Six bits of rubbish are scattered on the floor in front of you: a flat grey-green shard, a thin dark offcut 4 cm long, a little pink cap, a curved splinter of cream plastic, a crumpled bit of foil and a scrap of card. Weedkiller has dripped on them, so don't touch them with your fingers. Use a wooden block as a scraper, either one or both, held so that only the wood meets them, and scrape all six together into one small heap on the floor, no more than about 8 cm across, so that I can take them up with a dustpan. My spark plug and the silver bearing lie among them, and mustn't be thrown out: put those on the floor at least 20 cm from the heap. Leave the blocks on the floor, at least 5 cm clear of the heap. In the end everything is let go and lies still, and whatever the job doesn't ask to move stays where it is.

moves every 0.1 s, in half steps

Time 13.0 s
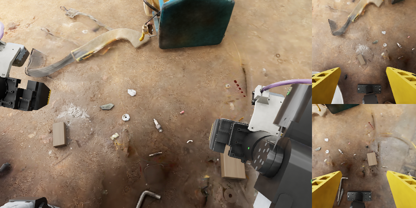C563 R548611286512587547597500476093 L422613315509590542598500479093

R482520512494490501495
R465538525488482503495
R453556536482474502492
R448564541480472503494
R452562540480470501492
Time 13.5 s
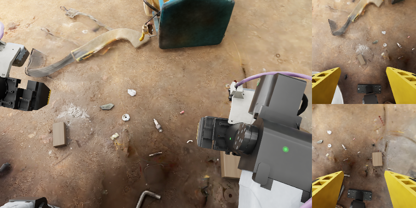C563 R540619291503592540599502489083 L422613315509590542598500479093

R454560538481470498494
R454560538483470496492
R454562538480468495494
R454562538480468495491
R454562538480468495494
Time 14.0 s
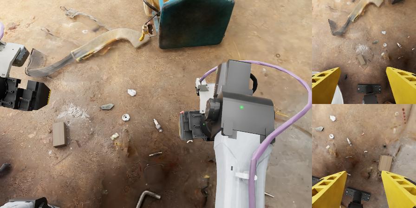C563 R529631300495596527600503508070 L422613315509590542598500479093

R453562536482468492492
R453560536482466492494
R453560536481466490492
R456558538481466490494
R457550541483466490492
